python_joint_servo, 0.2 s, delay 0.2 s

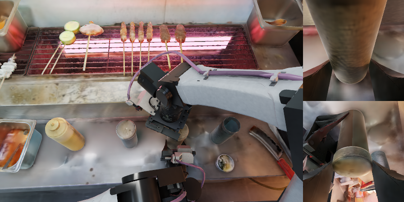R joints 42 115 74 -48 0 -21, 249 -82 150, 1 1 -100, 89 -46 0, 61. L joints -79 165 69 83 -77 -13, 238 -88 28, 100 -4 -6, -4 -100 0, 58. Camera 59 9 708, 46 -2 -89, -2 -100 1
right.servo_j([0.733, 2.006, 1.284, -0.836, -0.001, -0.359])
right.gripper.move(0.061)
left.servo_j([-1.380, 2.879, 1.196, 1.450, -1.337, -0.228])
left.gripper.move(0.058)

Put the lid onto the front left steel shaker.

right.servo_j([0.729, 1.963, 1.313, -0.874, -0.004, -0.372])
right.gripper.move(0.080)
left.servo_j([-1.404, 2.841, 1.178, 1.437, -1.379, -0.271])
left.gripper.move(0.087)
